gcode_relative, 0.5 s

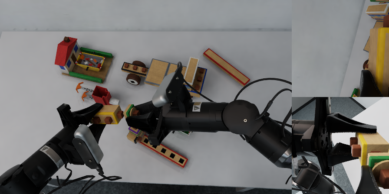R 197 49 323, 16 91 -38, 84 -33 -44, 30. L 213 134 290, 77 -54 -34, -54 -24 -81, 31. Camera 1 -6 849, 41 6 -91, 1 -100 -6

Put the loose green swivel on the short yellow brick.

T1 G91 G1 X1.0 Y9.7 Z-3.1 A-0.5 B1.0 C-0.1 S0.0
T2 G91 G1 X-0.1 Y-0.3 Z1.1 A-0.2 B0.0 C0.0 S0.0
